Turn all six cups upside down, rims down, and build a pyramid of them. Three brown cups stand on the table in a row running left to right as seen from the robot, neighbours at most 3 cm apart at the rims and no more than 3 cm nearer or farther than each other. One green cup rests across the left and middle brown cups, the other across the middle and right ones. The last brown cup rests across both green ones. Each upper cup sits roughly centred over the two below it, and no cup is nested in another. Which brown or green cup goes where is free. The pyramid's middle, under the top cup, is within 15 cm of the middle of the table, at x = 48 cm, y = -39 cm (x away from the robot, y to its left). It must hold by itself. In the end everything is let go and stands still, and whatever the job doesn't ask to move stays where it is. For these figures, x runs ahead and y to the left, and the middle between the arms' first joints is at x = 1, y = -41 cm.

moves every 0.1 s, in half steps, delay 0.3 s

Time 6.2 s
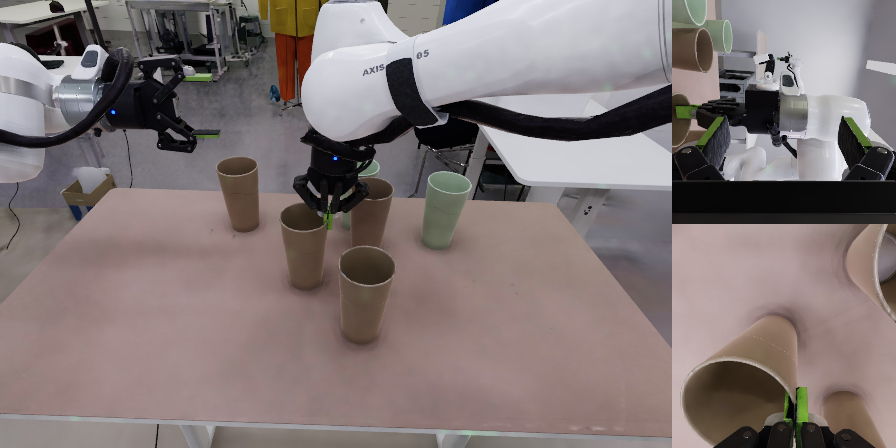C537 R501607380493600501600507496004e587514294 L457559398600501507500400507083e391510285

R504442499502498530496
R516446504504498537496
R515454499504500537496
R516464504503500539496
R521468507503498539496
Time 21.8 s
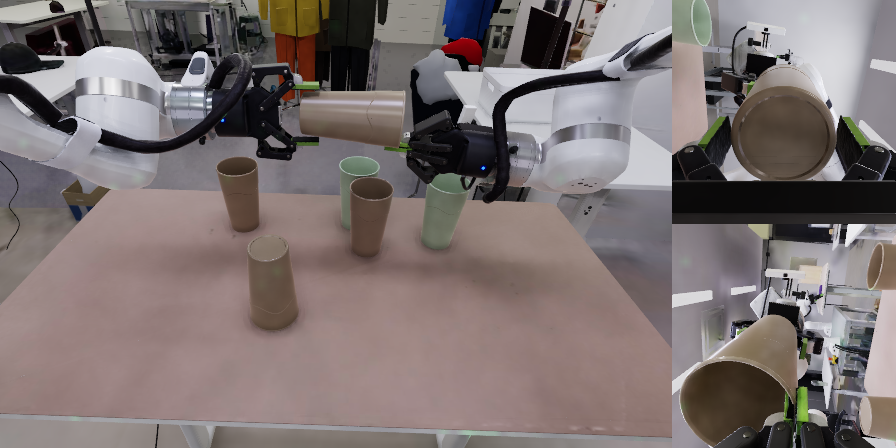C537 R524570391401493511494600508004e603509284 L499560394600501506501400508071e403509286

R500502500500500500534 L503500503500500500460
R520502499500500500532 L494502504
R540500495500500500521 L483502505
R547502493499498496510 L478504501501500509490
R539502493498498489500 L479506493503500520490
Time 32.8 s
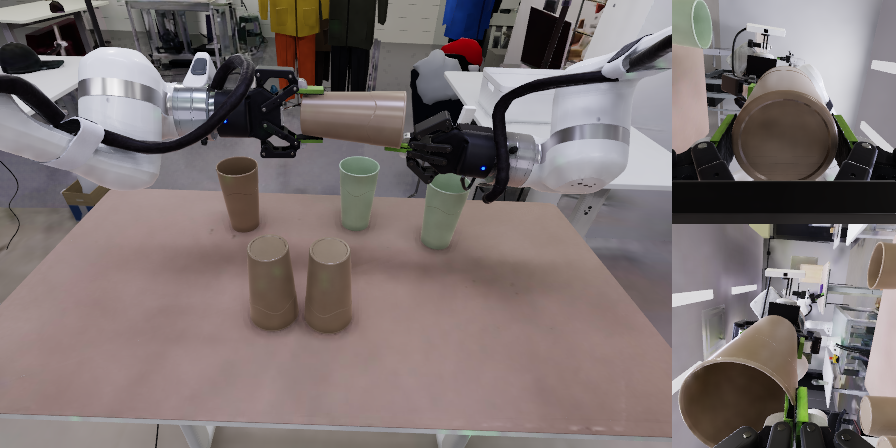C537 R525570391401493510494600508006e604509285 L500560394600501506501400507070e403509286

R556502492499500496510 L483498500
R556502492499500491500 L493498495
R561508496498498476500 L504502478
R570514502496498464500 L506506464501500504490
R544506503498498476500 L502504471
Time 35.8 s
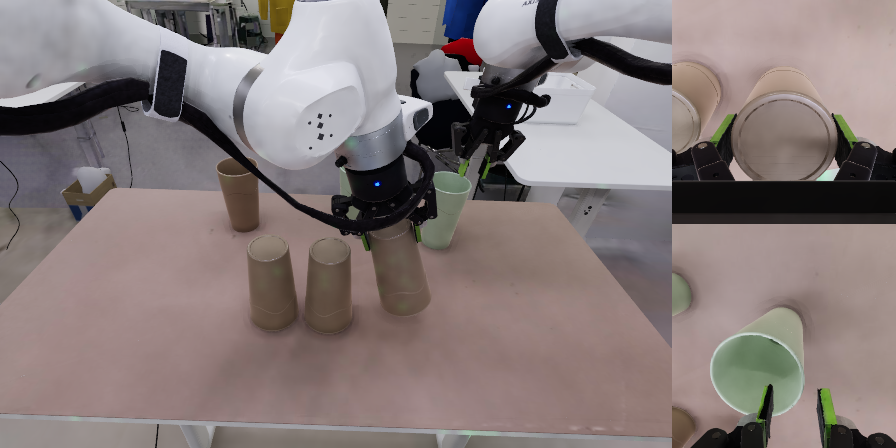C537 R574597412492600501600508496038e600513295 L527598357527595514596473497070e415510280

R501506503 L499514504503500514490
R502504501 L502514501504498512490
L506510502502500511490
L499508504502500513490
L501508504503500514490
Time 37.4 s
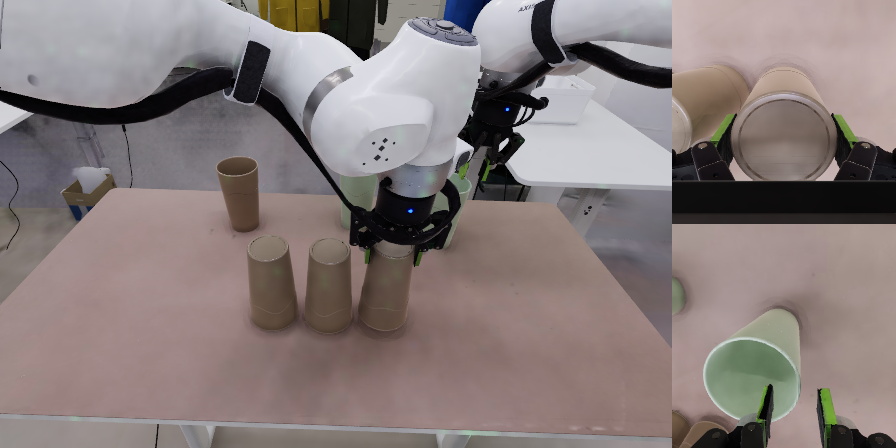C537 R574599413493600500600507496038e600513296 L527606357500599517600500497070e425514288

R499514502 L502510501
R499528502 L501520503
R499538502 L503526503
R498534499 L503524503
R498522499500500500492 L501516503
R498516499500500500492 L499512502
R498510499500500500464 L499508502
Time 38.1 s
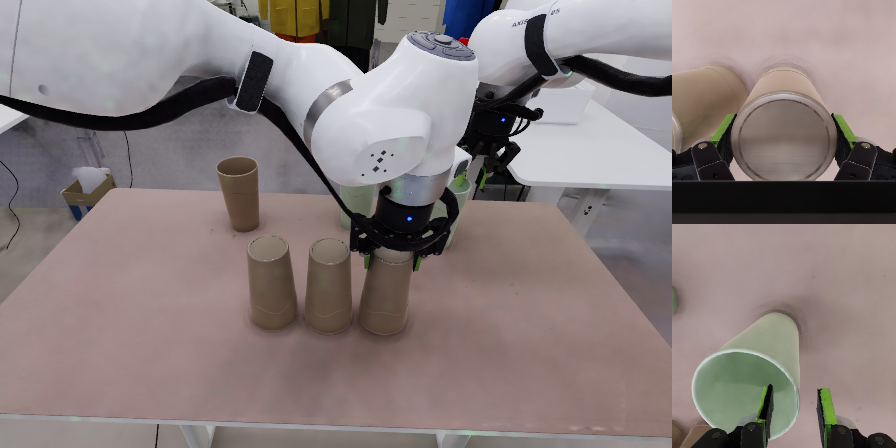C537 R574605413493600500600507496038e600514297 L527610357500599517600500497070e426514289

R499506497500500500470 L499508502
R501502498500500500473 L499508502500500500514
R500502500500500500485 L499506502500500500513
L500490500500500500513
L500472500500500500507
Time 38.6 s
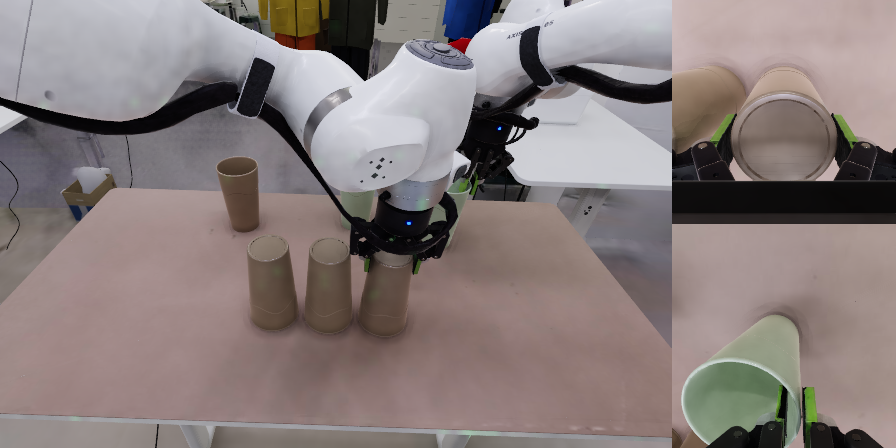C537 R574608413493600500600507496004e600514298 L527611357500598517600500497070e426514289

R500492500 L499444497
R501482498 L496430492
R501484498 L498456493
R498466495 L479462512
R496452494 L462456529
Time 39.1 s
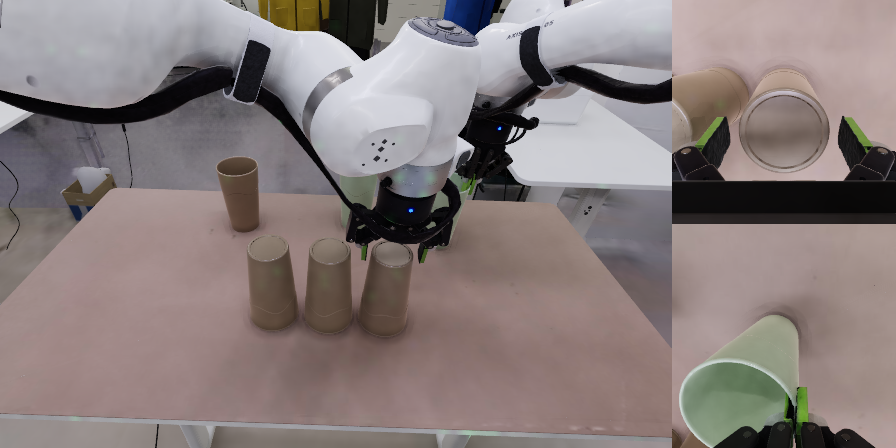C537 R574607413493600500600507496004e600514298 L527604358501598518600500497083e425514288

R475438480501500504496 L447436541497500497500
R456442467502500507496 L450440533498502495500
R445458463501500520496 L459458532497502484500
R448464467503502529496 L458460534496500475500
R473480480503500522496 L469472521497502480500
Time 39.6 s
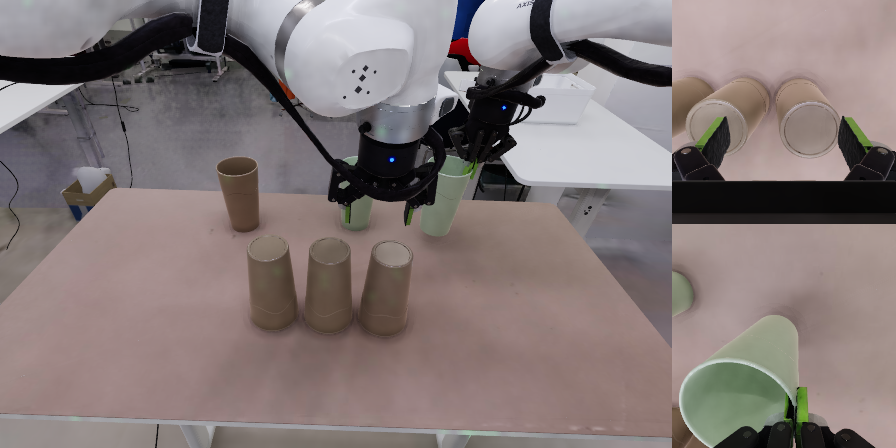C537 R569595410490599501599510497004e600512294 L518589365502598518600498497083e419511284

R472482477503500522496 L473476516495502477500
R454476473504500531496 L481474519494502468500
R448466468505500540496 L458462534495502460500
R455466467505500538496 L456460529495502460500
R451470472504500537496 L470464523495502460500
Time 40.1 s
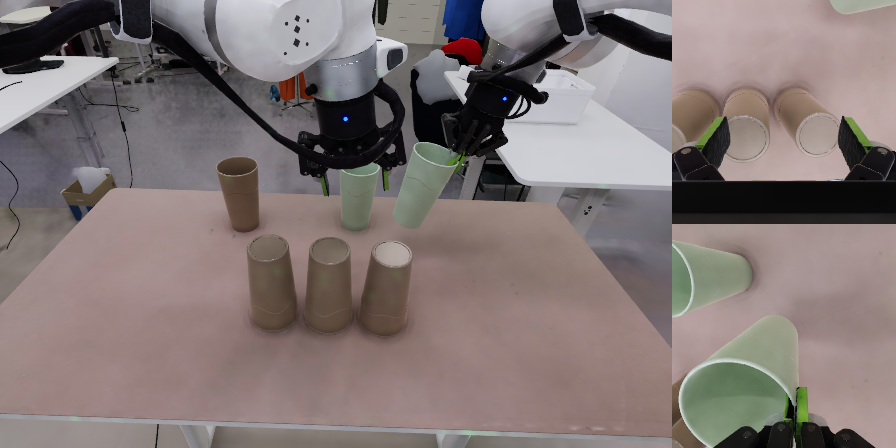C537 R557588404466594503594534497004e601510285 L511580372524596515597476497083e410509278

R454470475504500536496 L468466529495502462500
R456468476504500536496 L468466529496502463500
R458468476505500534496 L472464524496502463500
R459470479505500534496 L475468523496500464500
R462470482505500534496 L475468523498502465500
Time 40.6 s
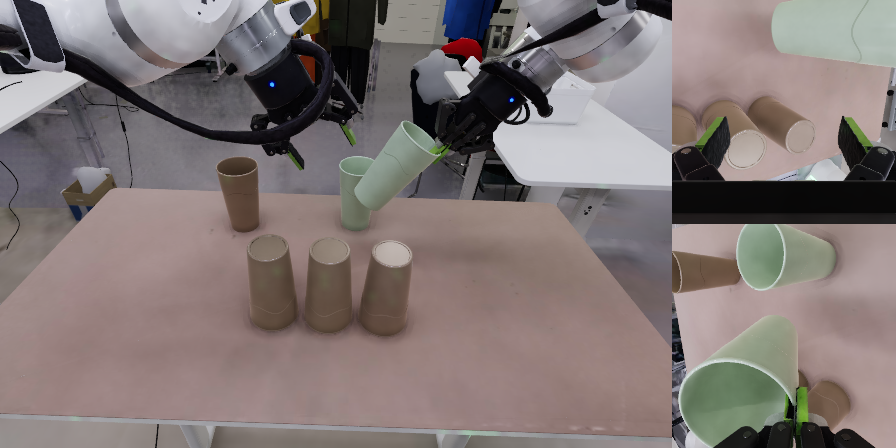C537 R545580398437577506578563499004e603508277 L500570381555583512583445499083e402508272

R466470483503500533496 L478466520497502467500
R467470484503500533496 L478468520497502467500
R469468485503500533496 L479470518497502467500
R471468485505500534496 L481470517497502467500
R474470489503500533496 L484472515497502467500
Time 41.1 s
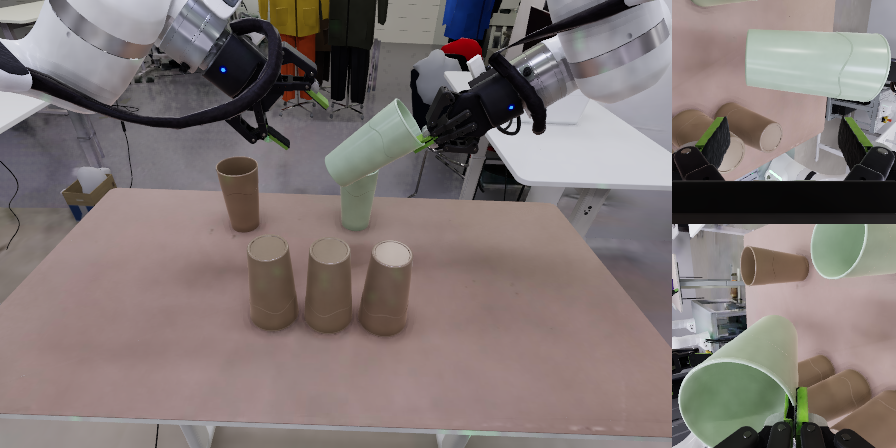C537 R535572394417555508555583501004e605507273 L493562387577563510563422501083e397508272

R477472492503500533496 L488472517499502468500
R481474493504500531496 L489476517499502468500
R480474495504500531496 L490476516497502467500
R482476496504498531496 L491474514497502467500
R484478496504498531496 L493476513499500468500
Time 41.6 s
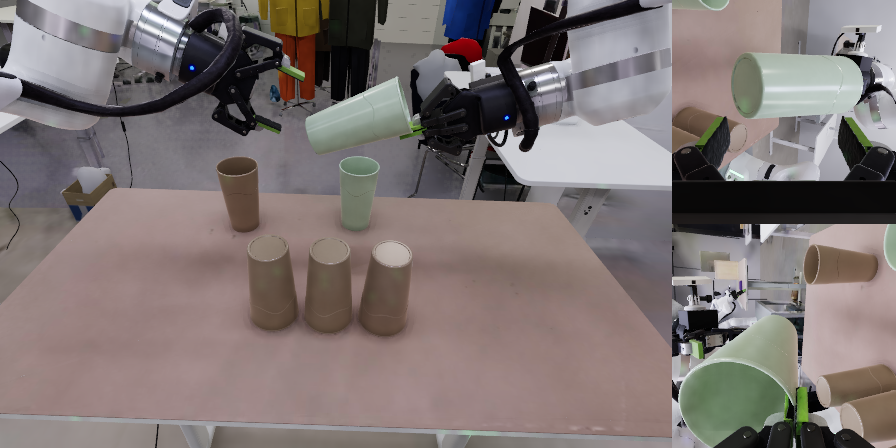C537 R529565392405528510529596504004e605507273 L488555392592539508539408504083e395508274

R490482499504500531496 L499478510498500465500
R488482498504500529496 L499478508498500463500
R491484497502500524496 L500484506499500472500
R494488500501500520496 L503486503500500481500
R498492499500500511496 L504488499501500490500
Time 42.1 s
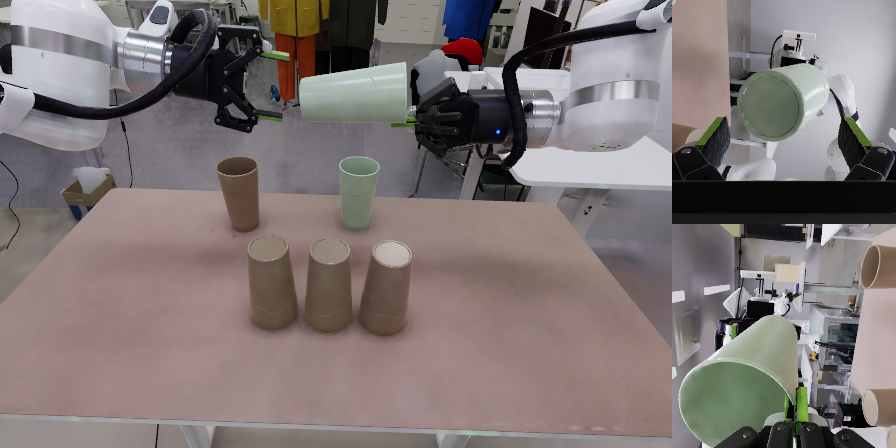C537 R525559391401501511502600507004e605508276 L486550394599510507509401507083e396508277

R499496497 L501494503
R499496497
R499496497 L501496503
R499496496 L502496501
R501498496 L502496501
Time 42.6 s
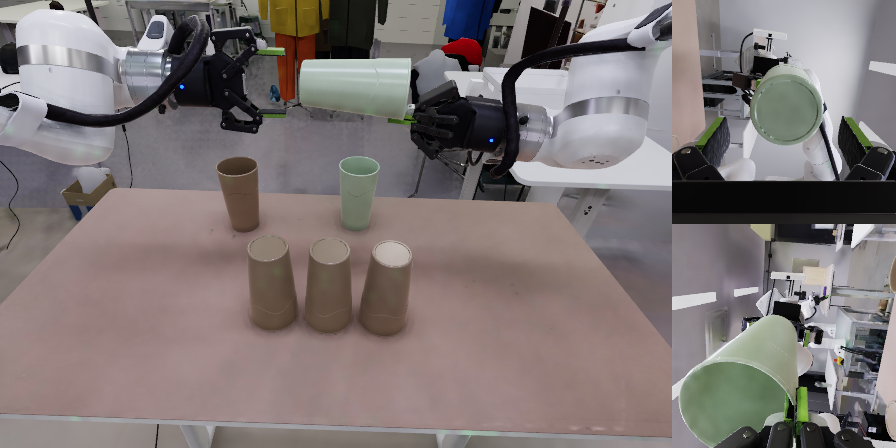C537 R524558392401493511494600507004e605508279 L486548395600502507502400507083e397508279

hold
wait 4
L521498501498502499500
L542498500496504499500
L555500501
L551500499
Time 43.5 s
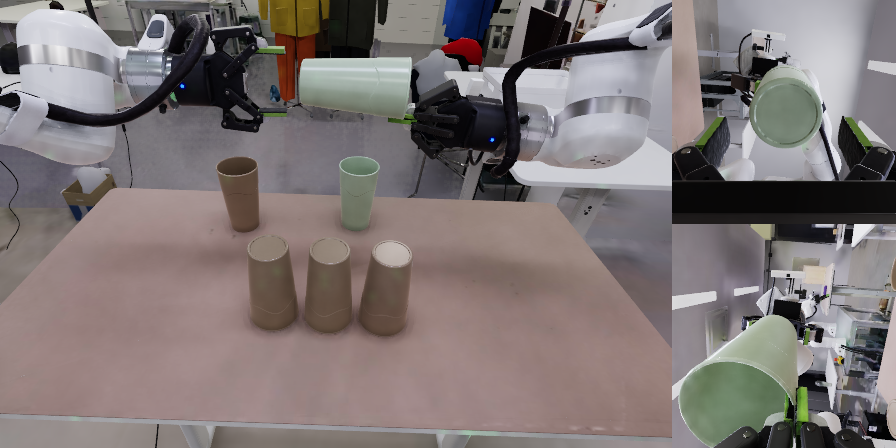C537 R525558391401493511494600507004e605508278 L487547395600501507501400507083e397508280

L536498496
L527500497
L513502500500498500460
L508500501500498500460
L504500501499500502460
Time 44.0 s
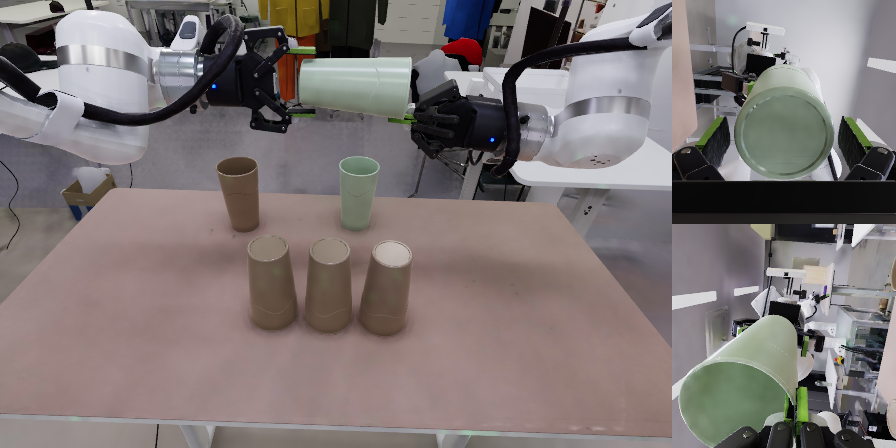C537 R525558391401493511494600507004e605508278 L499547394600501505500400508083e400509282

L503500499499500502460
R500500500500500500534 L500500500499500502460
R500500500500500500534 L500500500500500500460
R520500499500500500532 L492500499
R537500496500500500521 L483500500
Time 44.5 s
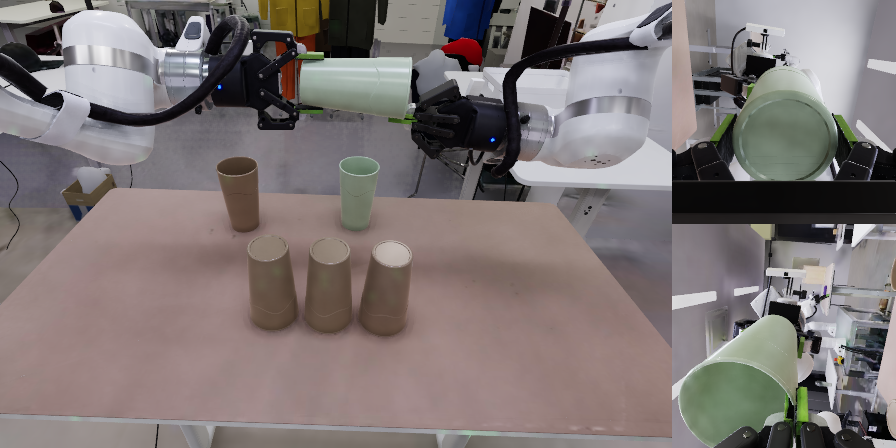C537 R525558391401493511494600507005e605508278 L500547394600501506500400508070e401509282

R550504503500500500510 L471502492501500503490
R545508510 L467504480501500504490
R521522535500498487500 L475506468501500520490
R507532558497498478500 L483512464503500533490
R493534566497498467500 L491508465505500540490
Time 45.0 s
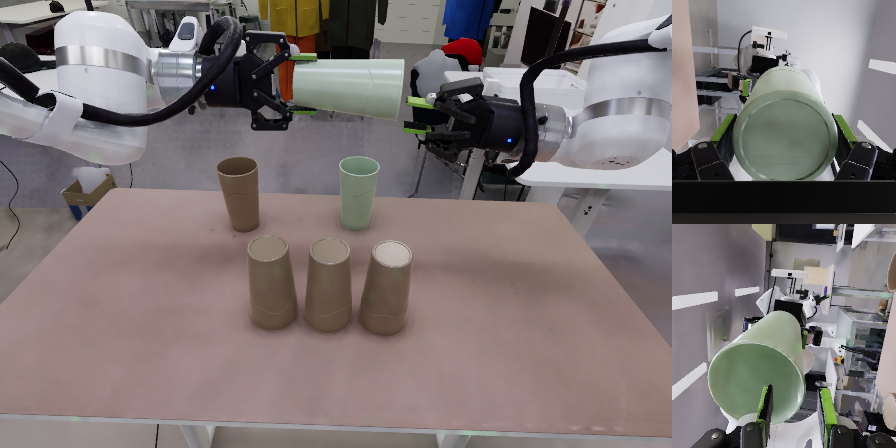C537 R533558392401493511494600507039e606508279 L496548393600502506502400508070e399508280

R491532556496500464500 L491510467504500537490
R491530548495500462500 L492514468503500539490
R491530550495500462500 L493512466504498537490
R490536552496500463500 L494510464505498538490
R490538552496500463500 L493514461505498538490
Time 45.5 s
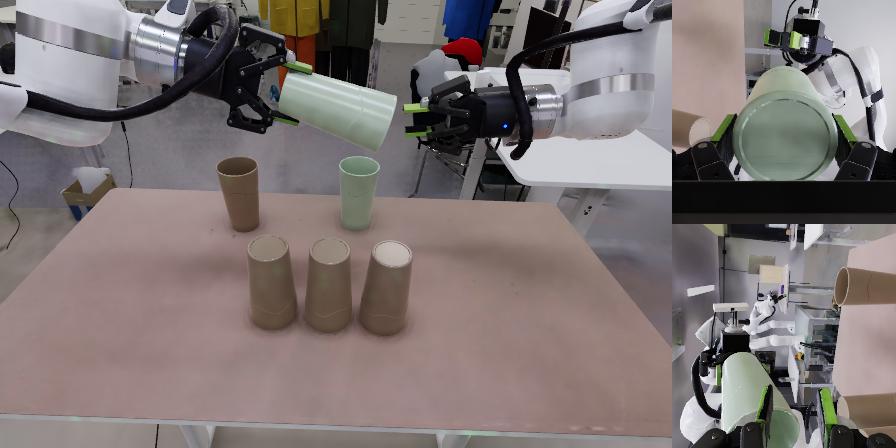C537 R533566405403520510521598505039e604510287 L493551385594534505533406504070e393508270

R490536545495500462500 L493514461503498539490
R490536545495500462500 L493514461504498537490
R491536542496500463500 L492516463504500537490
R492538540496500464500 L493514466505498538490
R494536534496502464500 L495514466505498540490
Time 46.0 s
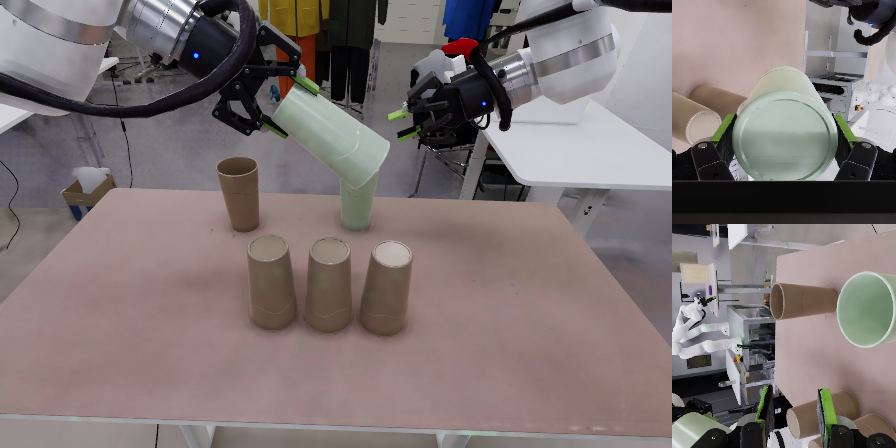C537 R531575416415552509553585501039e600513294 L492555375577563508563422501070e392508262

R493534531496500464500 L495512466505498538490
R492534527496500463500 L494512468504498537490
R495534526496500464500 L493512472505498538490
R499534521496502464500 L495512473505500538490
R498532516495502466500 L495514477504498537490
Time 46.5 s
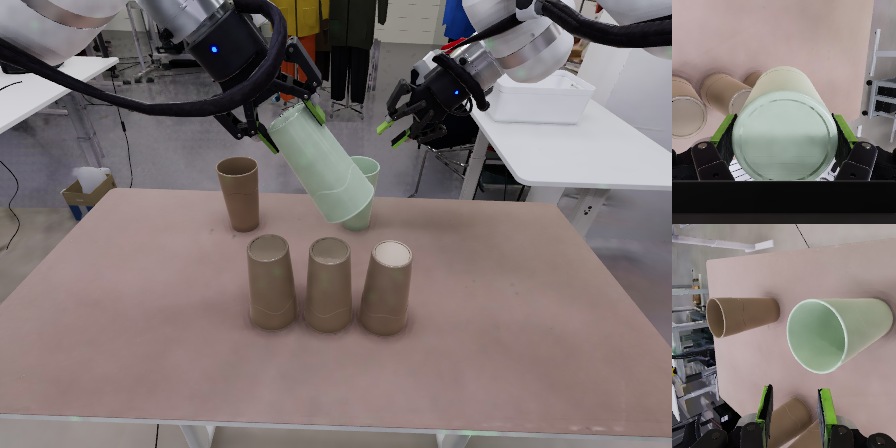C537 R529585423436577506577564499039e594517302 L492559366552585511585448498070e394508258

R497530514497500467500 L495514483504498536490
R498528512496500469500 L496512488506498536490
R501518509496500482500 L498506493503498520490
R502514507498500482500 L497506497503500520490
R506514506499500480500 L494508500503500522490
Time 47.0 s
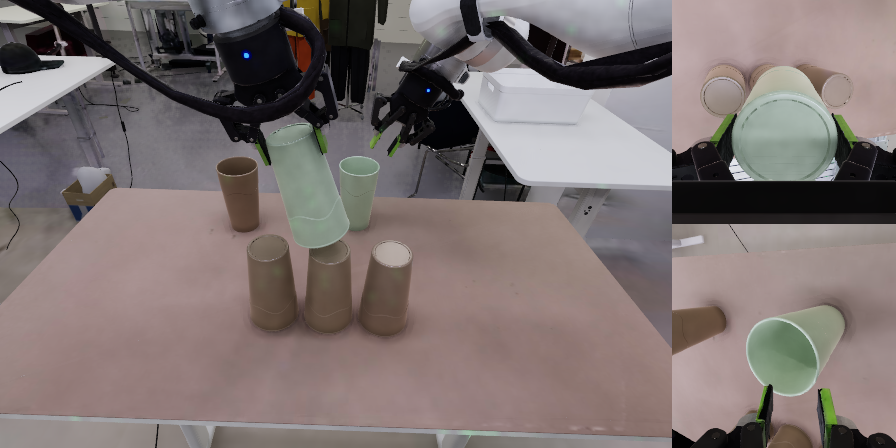C537 R528592426460591504591540497039e588522308 L491563360525596514597476496070e399508258

R499516504499500480500 L499506496505498523490
R494514504498502482500 L503504499503498516490
R504514506497502478500 L494506500502500513490
R501512504497500480500 L498504499502500511490
R497512503498500482500
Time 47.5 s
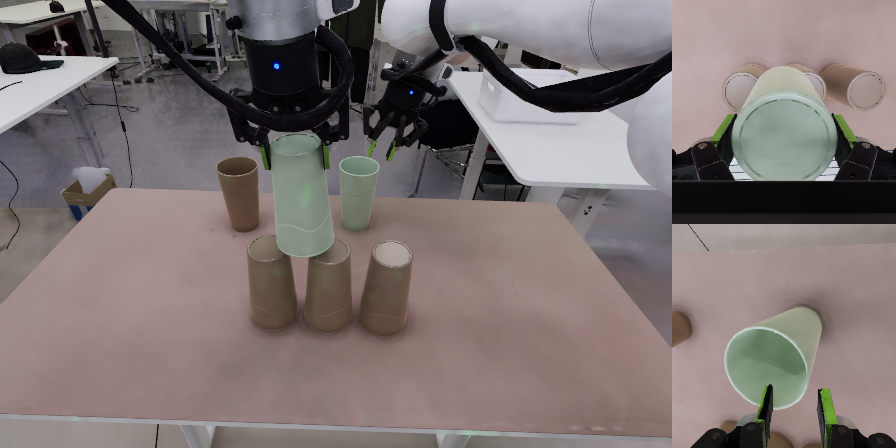C537 R528596427477597502597523497039e583526313 L490566359505598517600495496070e403508262

R504510506498500482500
R503504503498500487500 L497498503
R497502503
R503502503
hold
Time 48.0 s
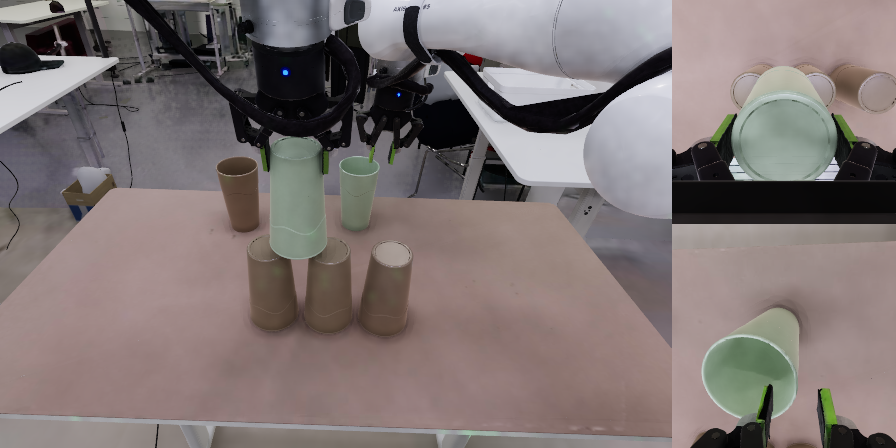C537 R529599427492600500600508497039e579530316 L490566358501598517600500496070e404508263

hold
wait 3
R499514502 L499510502
R499528504 L499520502
R496538505 L499524502
R495536502 L501520503
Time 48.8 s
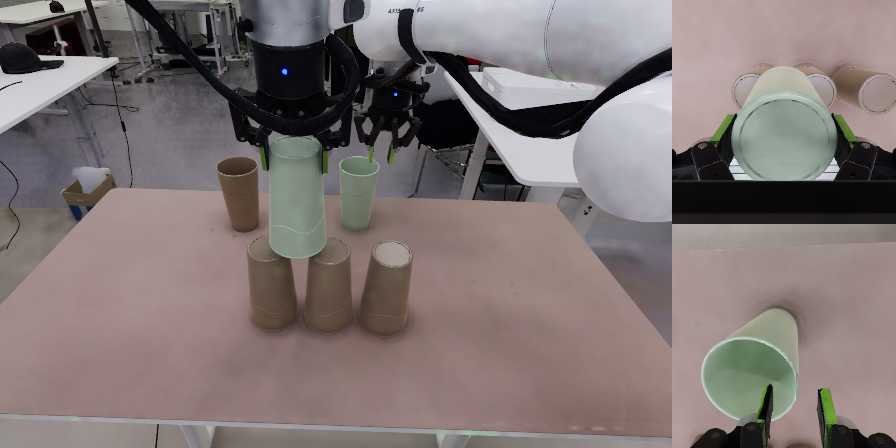C537 R529599428494600500600506496039e578532316 L490566359500598517600500496070e404508263

R496524501502500501492 L500514500
R497516501502500501492 L500512500
R500508500500500500464 L500508500
R500504500500500500470 L502510501
R499502502500500500473 L502508501498500499514
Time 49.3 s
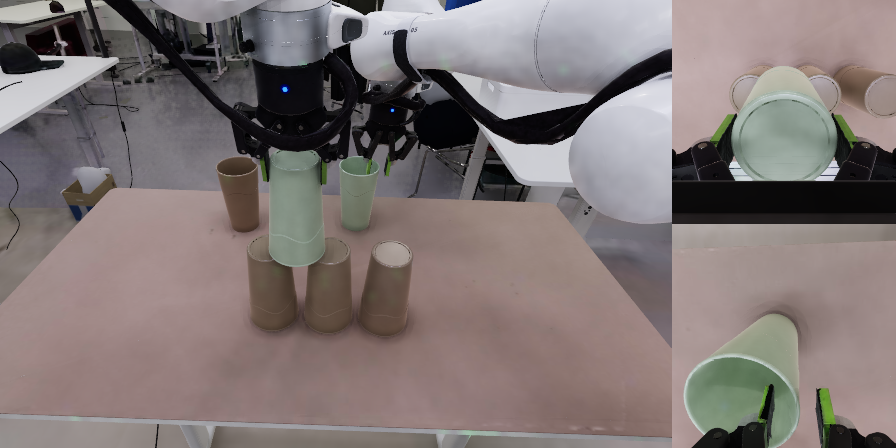C537 R528607428493600500600507496030e577532317 L490571359500598518600501496070e404508263

R499502502500500500484 L502508501498500499513
R499494502 L503494499498500499513
R499486502 L503480499501500498507
R500464500 L501456496
R501448498 L498446493
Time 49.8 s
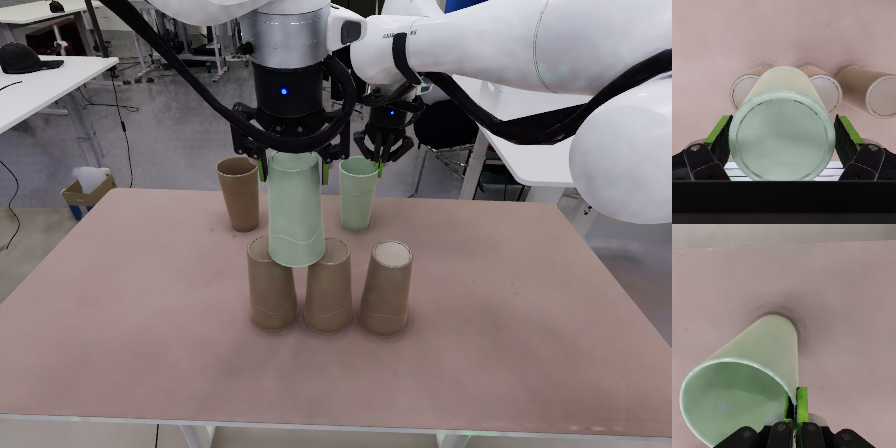C537 R528607428494600500600506496004e578532317 L490571359500598517600500496083e404508263

R502434488501500504496 L497446509498500495500
R501432479501500509496 L493452525496500488500
R500436470501502522496 L494474536495500473500
R501440467502500530496 L497486533495500462500
R503448467505500538496 L496496530496502458500
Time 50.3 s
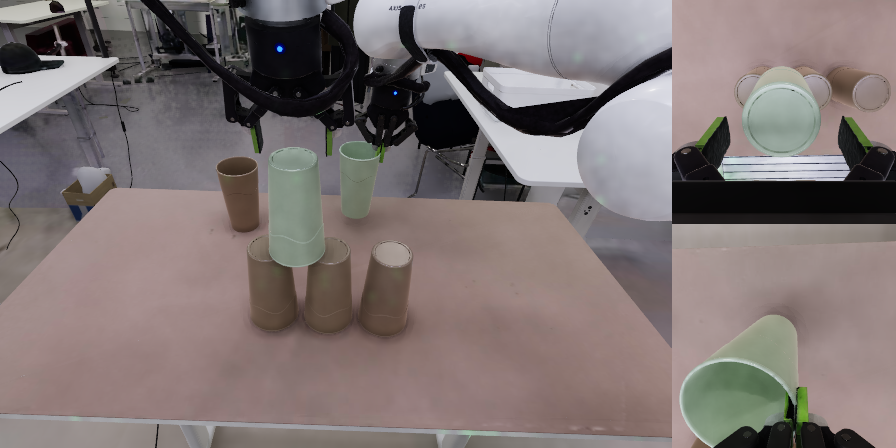C537 R528594426490600501599510497004e580528313 L489559361505598518600496497083e403508262

R501452467505500538496 L492496529495502460500
R496458464505500538496 L497496533495500460500
R496458464504500537496 L498496535495500460500
R498460463504500537496 L495496537495502460500
R499460461505500538496 L495494537495502460500
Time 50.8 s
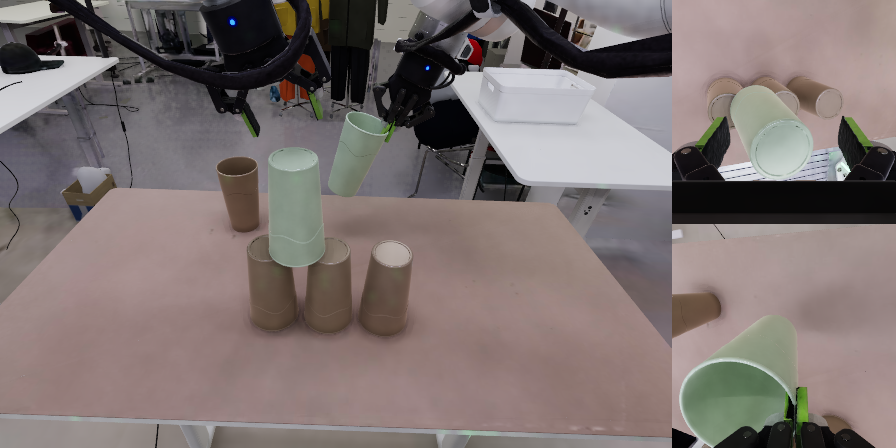C537 R528581418463593503593537497004e590518302 L488556369535593514594465497083e399508260

R498464463505500538496 L497494537496500458500
R498468463504500536496 L499496538496500458500
R498472465504500536496 L499496538497502461500
R498474465504502536496 L498494540497502461500
R499478466504502536496 L502490537495500460500
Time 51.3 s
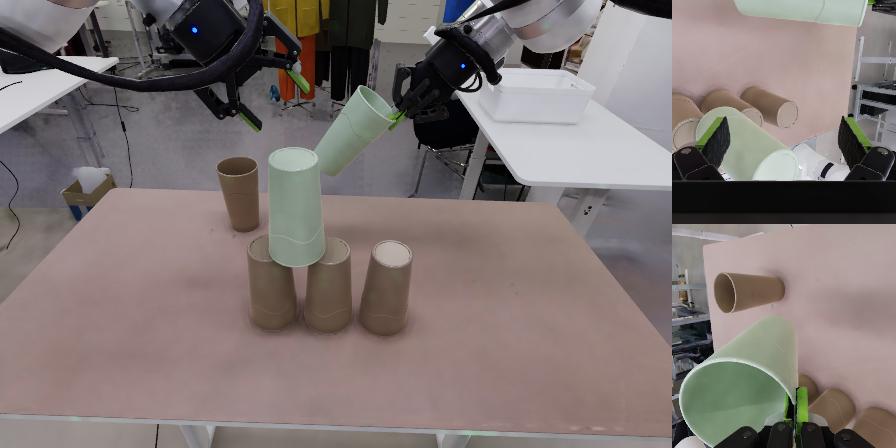C537 R527570409434575506575566499004e598511289 L486554379566575511575434500083e395508263

R499478468506500536496 L501494534496502458500
R498482470505500538496 L500490530496502458500
R499486468504500537496 L500490530495500460500
R500488470504500536496 L504490525497500461500
R496486475504500536496 L505488521496500463500
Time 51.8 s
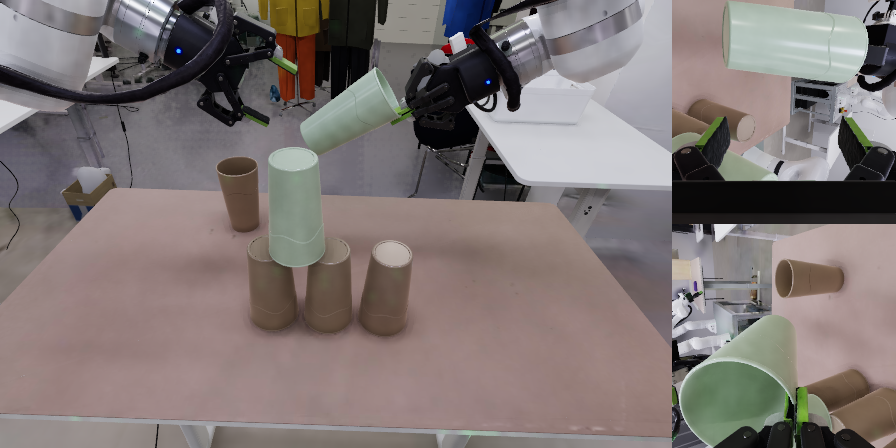C537 R526563399412547509547588502004e604508279 L485552389590544508544410503083e395508270

R498492487503500522496 L503494514498502476500
R498494489503500522496 L505492510499502478500
R496488488504500525496 L506486508497500473500
R498494487503502527496 L503492510497500473500
R499494491503502529496 L504496506499500480500
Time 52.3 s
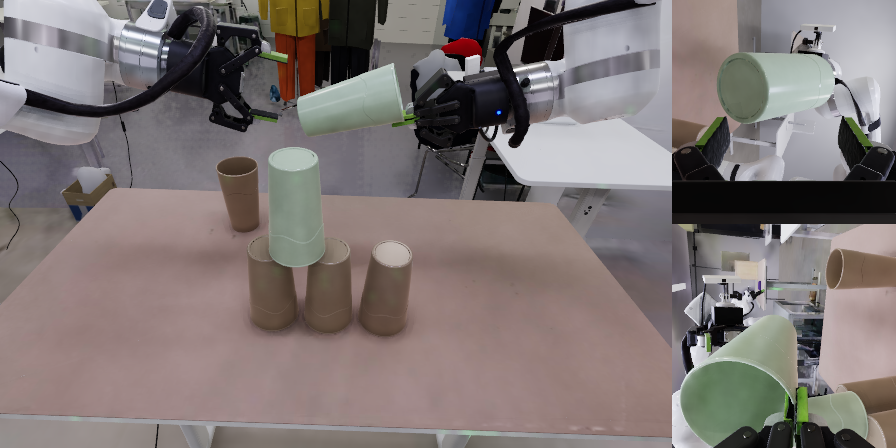C537 R526561394403523509524597504004e606508276 L485549394598519507518402505083e396508276

R492484493504500536496 L508488503500500483500
R495490496504500529496 L506494502500500489500
R496498501502500518496
R496490501
R497494501
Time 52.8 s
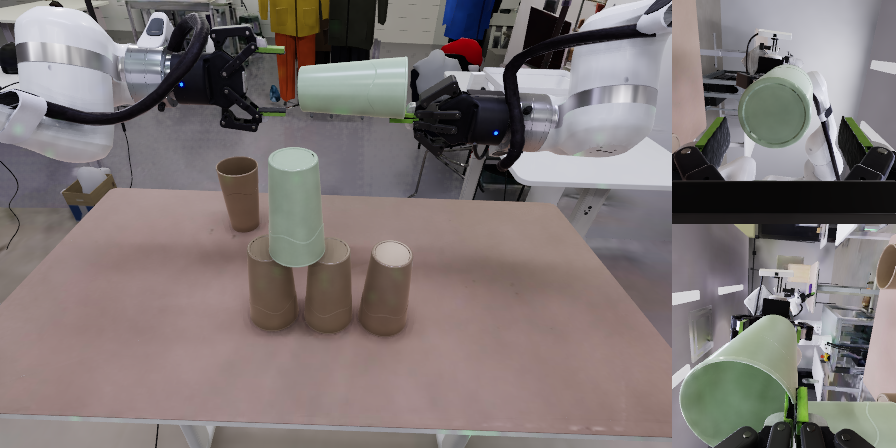C537 R525559391401496510496600507004e606508277 L487548395600501507501400507083e397508279

hold
hold
hold
L520498499
L541496498497502501500
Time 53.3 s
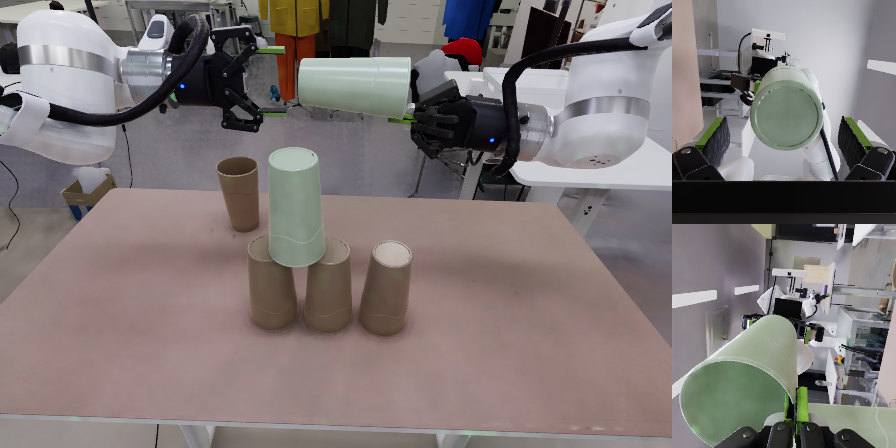C537 R524558391401493510493599508004e606508279 L486548395600501507501400507083e398508280

L554498498
L551500499
L535500498
L527500497
L515500501502498501460
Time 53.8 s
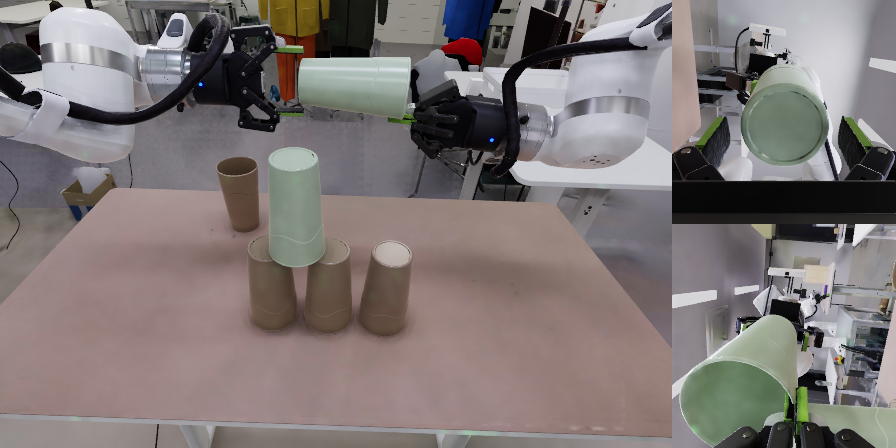C537 R524558391401493510493599508004e606508279 L496547394600502505501400508083e399508281

L508502501502498501460
L504500501500498500460
L502500501500500500460
R500500500500500500534 L502500501500500500460
R500500500500500500534 L500500500500500500460
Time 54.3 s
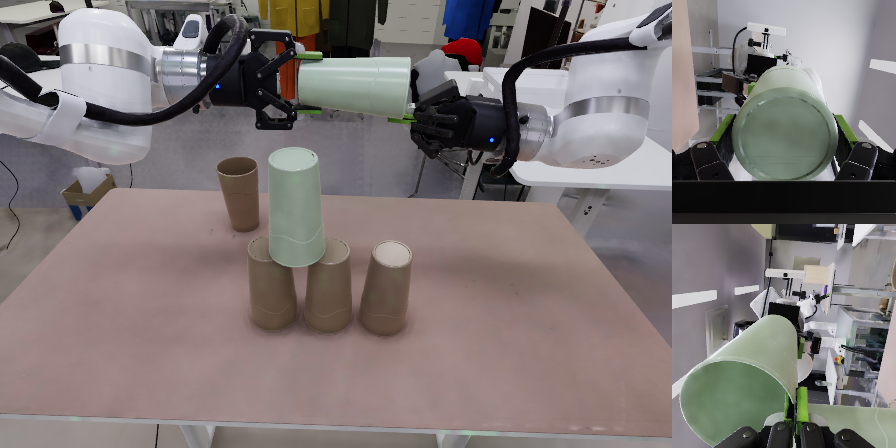C537 R524558391401493510493599508004e606508279 L499547394600502506501400508070e401508281

R520500497500500500532 L491500501
R540502495501500498521 L482498502
R554492492497500497510 L479498494501500509490
R550484490492500497500 L482500485501500520490
R536460494491502497500 L497496467503500533490
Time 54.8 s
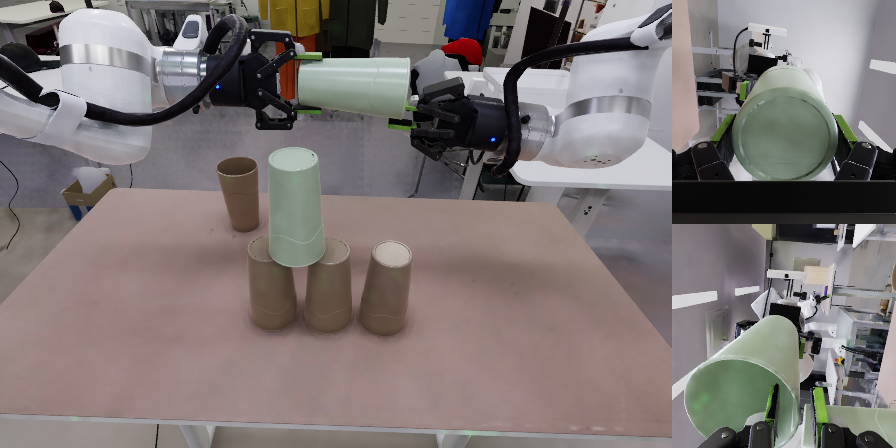C537 R526558392401493511493599508033e606508278 L499547394600502506501400508070e400508281

R530446500491502497500 L510498455504500537490
R520434503491502495540 L522498444505500540490
R518438504491500495540 L525502443505498540490
R513446505493500495540 L528504444504498537490
R513448505493502495530 L530504447502498535490
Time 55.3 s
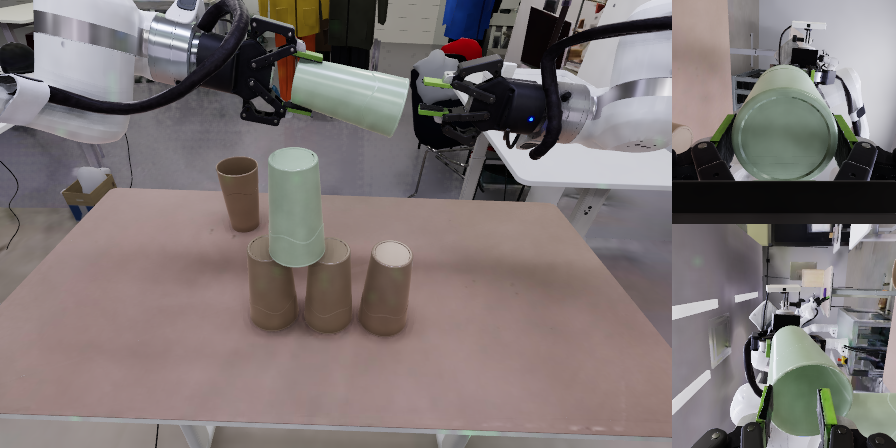C537 R537546392401495513495600501041e610507272 L499547386596528506528404504070e396508273

R513448505493502495520 L526508450502500535490
R512448502495502496509 L525508454504500536490
R511452504495502496500 L524510458504498536490
R511456506495502496500 L522512461504498536490
R509456503495500496500 L519516464504498536490
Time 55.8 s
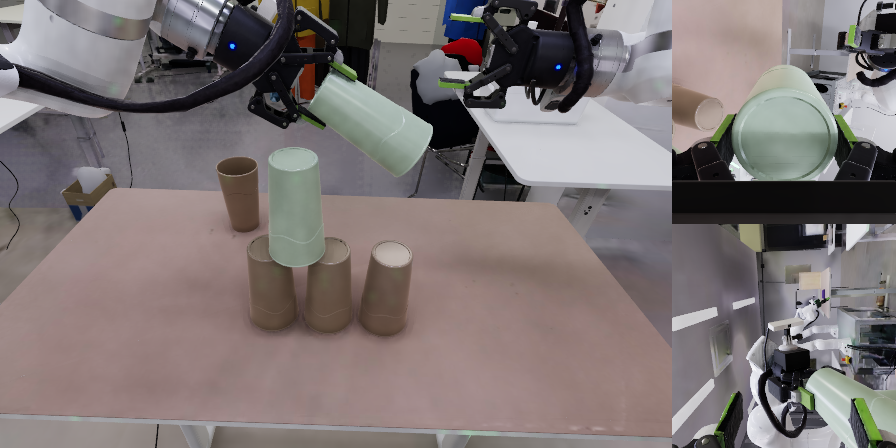C537 R540531393401498514498600495083e611507267 L507549372582557507557418501070e395508264

R511458504494500498500 L518516468504498537490
R509464503494502498500 L515522476505498540490
R512466502495502496500 L516522478505500540490
R512468502495502496500 L510524484505500540490
R511468504495500496500 L507522487505498540490
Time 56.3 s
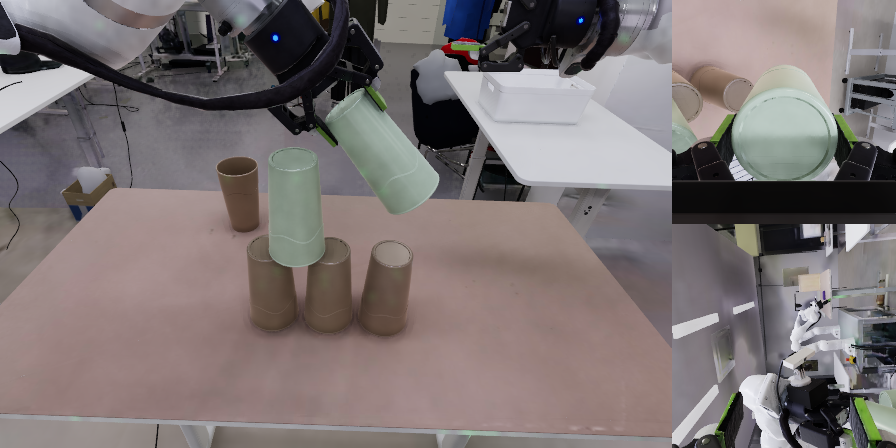C537 R543520395401500515499600491083e612507266 L513553362559580510580441498070e399508263

R511474504 L505522493505498540490
R511476504495500496500 L504522495505498540490
R508488503 L499512502504498525490
R508490501 L499508502505498523490
R508492501496502499500 L494512500503500527490
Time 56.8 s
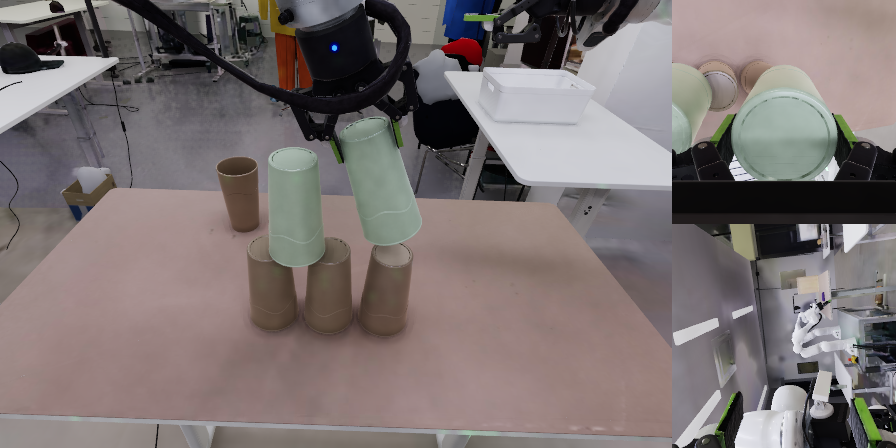C537 R545512396401502516500599488083e612507265 L515560358531594513595469496070e406508268

R510490501 L501512498504500525490
R508494501 L505508504502500518490
R510494501497500497500 L494510504502498518490
R513494500 L497508501502498518490
R511496500497500497500 L504510501503500510490
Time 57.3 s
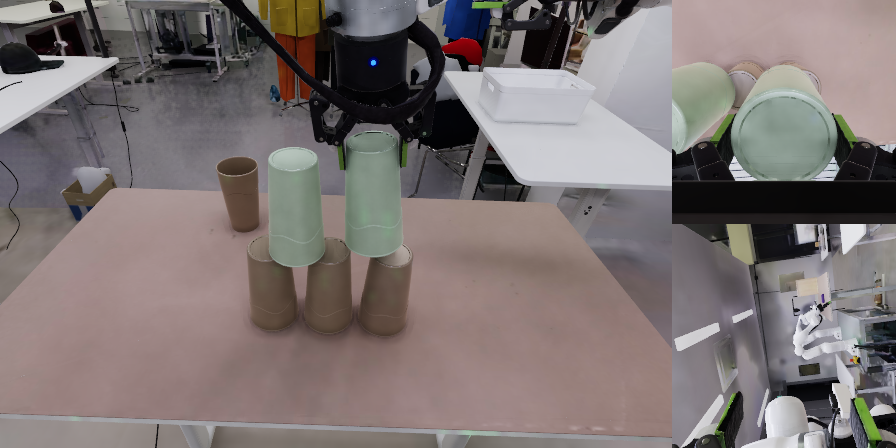C537 R547509397402503517501599485083e612507265 L515564358509598516600492496070e413509276

R510502501 L499508504
R506504500 L495504502
R504502499 L495500502
L497498501
hold
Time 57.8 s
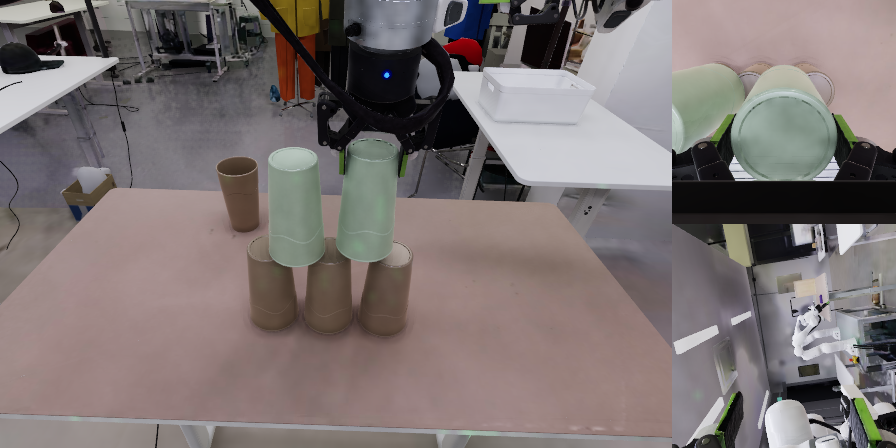C537 R549508397402505517502599483083e612507266 L515566357501599516600499496070e416510279

hold
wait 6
R494508500 L496510501
R488516498 L493518502
R480530497 L495522502
R477536498 L500518500
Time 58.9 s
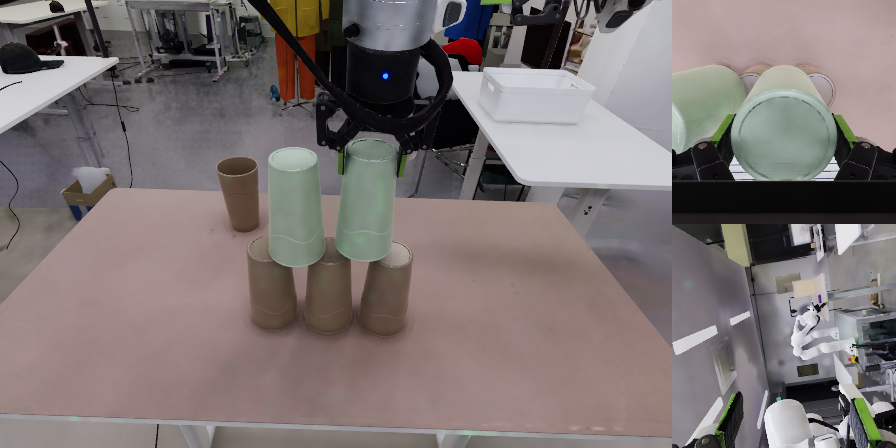C537 R549508397402505517502599483083e612507266 L515567357501599517600500496070e415510279

R473540497 L501514498
R474540495 L501512498
R476536496 L500508500
R478534496 L500508500
R478532496 L500508500499500502514
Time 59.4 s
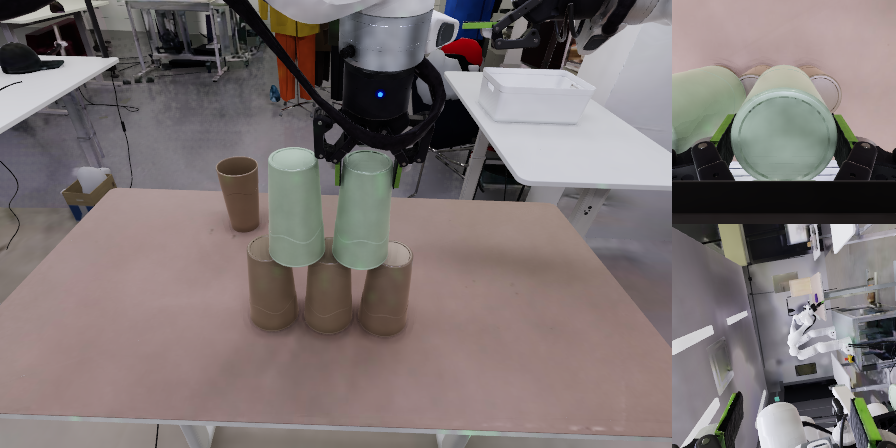C537 R543518396402506517503598483083e611507266 L514571358501598518600500496070e415509278

R478532496 L500506500499500502513
R478528496 L501486498499500502513
R480526497 L503462497500500500507
R482522498 L498434495
R483518500 L493428495497500501500
